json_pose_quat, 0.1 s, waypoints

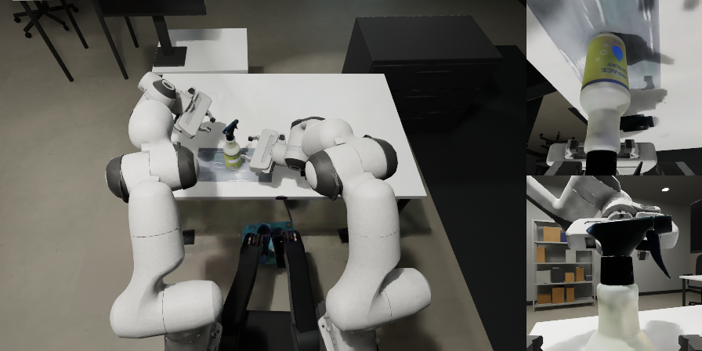R 629 59 159, 32 95 -1, 95 -32 0, 77. L 696 203 221, -22 -76 -61, 96 -30 2, 43. Camera -161 41 1122, 56 -3 -83, -5 -100 1
{"right": {"position": [0.629, 0.059, 0.159], "rotation": [0.412, -0.575, -0.414, -0.572], "gripper": 0.077}, "left": {"position": [0.696, 0.203, 0.221], "rotation": [0.269, 0.725, 0.529, -0.350], "gripper": 0.043}}

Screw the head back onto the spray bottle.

{"right": {"position": [0.630, 0.060, 0.158], "rotation": [0.409, -0.578, -0.410, -0.575], "gripper": 0.078}, "left": {"position": [0.696, 0.203, 0.223], "rotation": [0.272, 0.724, 0.529, -0.349]}}
